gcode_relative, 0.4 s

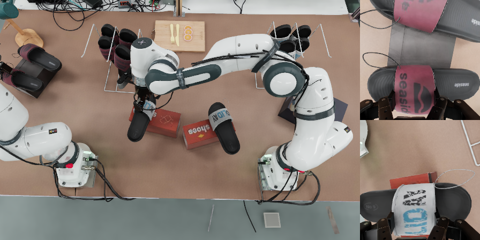R 215 161 187, -29 11 -95, 88 -36 -30, 64. L 407 894 143, -8 -26 -96, -24 -93 27, 64. Camera -167 -11 1108, 33 0 -95, 1 -100 1

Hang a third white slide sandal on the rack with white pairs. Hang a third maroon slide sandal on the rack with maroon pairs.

T1 G91 G1 X0.3 Y0.2 Z0.0 A0.2 B-0.1 C-0.1 S24.0
T2 G91 G1 X0.0 Y-0.4 Z-0.3 A0.2 B0.0 C0.2 S23.7
